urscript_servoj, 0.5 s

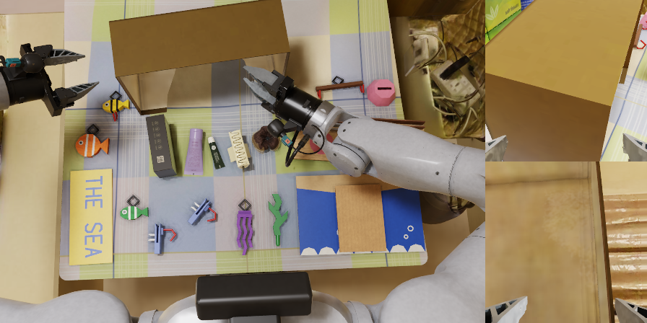R joints -23 -37 -23 -100 -17 3 -34, 460 -18 218, 63 78 -6, 9 0 100, 45. L joints 42 -15 -30 -78 -55 3 -59, 468 289 251, 39 -75 -53, -89 -46 0, 60. Camera 91 11 1116, 22 -1 -98, -5 -100 0
servoj([-0.4053, -0.6541, -0.4055, -1.7406, -0.2978, 0.0604, -0.6021]) # right
rq_move(117) # right
servoj([0.7339, -0.2626, -0.5277, -1.3611, -0.9546, 0.0548, -1.0360]) # left
rq_move(69) # left

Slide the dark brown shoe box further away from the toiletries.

servoj([-0.3769, -0.7025, -0.4236, -1.7345, -0.3462, 0.1066, -0.6442]) # right
rq_move(121) # right
rq_move(66) # left
